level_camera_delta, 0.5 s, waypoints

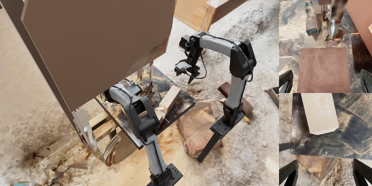R 246 894 749, -26 91 -31, -70 4 71, 79. L -35 927 615, 50 78 38, 60 1 -80, 97. Camera 1015, 0 81 59, 100 0 0

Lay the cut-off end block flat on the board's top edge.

R530498527503518506501 L496512497498501501501
